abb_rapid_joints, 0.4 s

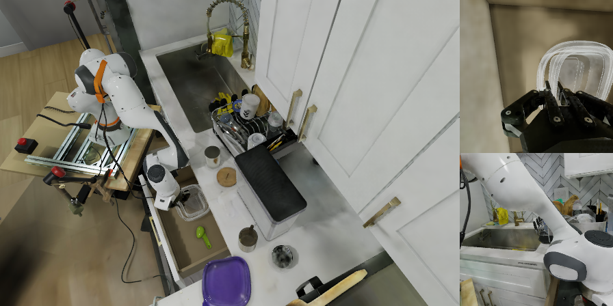R joints -26 29 -12 -120 28 149 -7, 463 -349 -140, 9 9 -99, 80 58 13, 14. Camera 796 -838 1092, -10 55 -83, 98 18 -1
MoveAbsJ [-26.0,29.4,-11.6,-120.2,28.0,149.3,-6.6], vmax, fine, tool0;
g_MoveTo 13.7;

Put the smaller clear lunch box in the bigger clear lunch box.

MoveAbsJ [-27.2,29.7,-10.5,-120.2,29.1,150.3,-8.1], vmax, fine, tool0;
g_MoveTo 0.0;
